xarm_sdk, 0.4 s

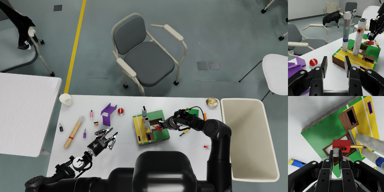R 375 -68 123, 7 34 -94, 19 92 34, 14. L 308 227 201, 76 -60 -26, -62 -78 0, 38. Camera 28 29 1372, 41 3 -91, 6 -100 0
right.set_servo_cartesian([374.8, -68.0, 123.5, 159.9, 0.1, 168.0])
right.set_gripper_position(133)
left.set_servo_cartesian([308.0, 226.8, 201.1, -179.6, -74.7, -38.8])
left.set_gripper_position(366)

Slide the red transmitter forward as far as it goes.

right.set_servo_cartesian([395.2, -58.4, 113.5, 165.7, 14.0, 178.2])
right.set_gripper_position(0)
left.set_servo_cartesian([308.1, 227.0, 201.2, -179.6, -74.7, -38.8])
left.set_gripper_position(369)
